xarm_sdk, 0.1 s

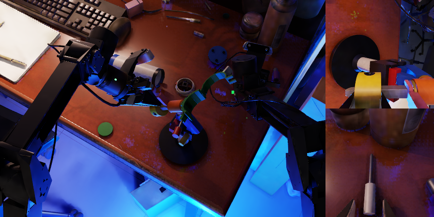R 605 -225 15, 78 -25 -57, -30 -95 1, 29. L 415 49 151, -6 -72 -69, -33 -63 70, 24. Camera 2 -4 879, 48 4 -88, 2 -100 -3
right.set_servo_cartesian([605.0, -225.0, 15.5, 179.1, -55.1, -17.0])
right.set_gripper_position(283)
left.set_servo_cartesian([415.1, 49.4, 151.0, 134.5, -11.4, -15.9])
left.set_gripper_position(231)

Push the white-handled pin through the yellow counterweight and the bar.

right.set_servo_cartesian([611.1, -227.8, 12.7, 179.4, -55.4, -17.2])
right.set_gripper_position(278)
left.set_servo_cartesian([415.1, 49.4, 150.9, 134.4, -11.4, -15.9])
left.set_gripper_position(0)
